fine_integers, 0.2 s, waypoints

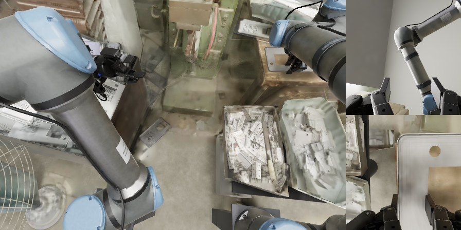R 651 -410 67, 1 1 -100, 100 5 1, 37. L 415 169 317, -29 -88 38, -12 -36 -93, 57. Camera 72 -2 761, 41 10 -91, 11 -99 -6
65064,-40992,6665,-21593,-22802,-170,3678,41530,16872,31702,-2526,-15977,23767,5661

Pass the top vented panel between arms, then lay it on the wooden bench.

65821,-41647,3534,-21655,-22832,-106,12,41551,16859,31675,-2507,-15995,23757,5645
